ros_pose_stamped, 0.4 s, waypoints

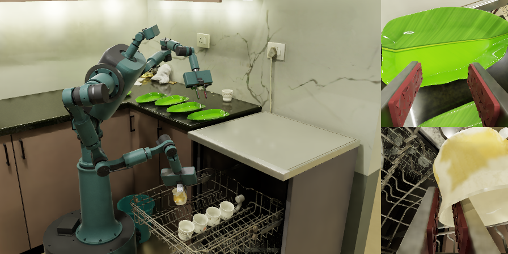R 323 -124 -235, 15 41 -90, -99 3 -15, 9. L 373 319 108, 28 -54 -80, -91 -42 -3, 35. Camera 520 -1715 671, -10 93 -34, 99 10 0
right_pose: {position: {x: 0.3226, y: -0.1242, z: -0.2348}, orientation: {x: -0.690, y: 0.689, z: 0.095, w: 0.200}}
right_gripper: {position: 0.0092}
left_pose: {position: {x: 0.3731, y: 0.3193, z: 0.1080}, orientation: {x: 0.797, y: -0.513, z: 0.277, w: 0.160}}
left_gripper: {position: 0.0352}

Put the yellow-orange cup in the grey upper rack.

right_pose: {position: {x: 0.3231, y: -0.1232, z: -0.2340}, orientation: {x: -0.689, y: 0.689, z: 0.095, w: 0.201}}
right_gripper: {position: 0.0000}
left_pose: {position: {x: 0.4223, y: 0.4586, z: 0.1167}, orientation: {x: 0.858, y: -0.386, z: 0.313, w: 0.129}}
left_gripper: {position: 0.0356}
